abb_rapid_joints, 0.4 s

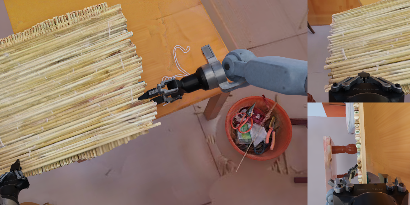R joints 18 56 -98 59 140 -39 -54, 534 -21 538, 5 98 -21, -2 -21 -98, 65. L joints 69 -32 -20 -99 -57 24 -4, 517 387 460, 75 -13 -65, -18 -98 0, 0. Camera 196 77 1530, 31 -12 -94, -36 -93 0
T_ROB_R: MoveAbsJ [18.4,56.1,-98.1,59.1,139.9,-38.8,-53.8], vmax, fine, tool0;
T_ROB_R: g_MoveTo 65.2;
T_ROB_L: MoveAbsJ [68.8,-31.7,-19.9,-99.0,-57.1,24.2,-4.3], vmax, fine, tool0;
T_ROB_L: g_MoveTo 0.0;

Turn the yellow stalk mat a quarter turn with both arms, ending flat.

T_ROB_R: MoveAbsJ [20.4,58.2,-103.1,59.5,143.2,-36.5,-55.0], vmax, fine, tool0;
T_ROB_R: g_MoveTo 31.7;
T_ROB_L: MoveAbsJ [68.1,-28.8,-18.1,-99.8,-60.3,22.9,-5.7], vmax, fine, tool0;
